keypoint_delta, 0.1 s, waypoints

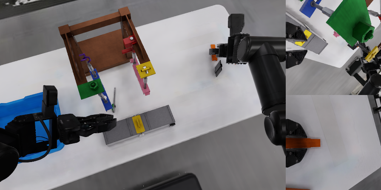R 329 798 507, -2 86 50, 100 2 0, 22. L -102 639 150, 81 51 28, 56 -56 -61, 18. Camera 817, 0 94 35, 100 0 0

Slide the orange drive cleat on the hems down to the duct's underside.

R500490498522500500479499501 L500500500497503502502498497
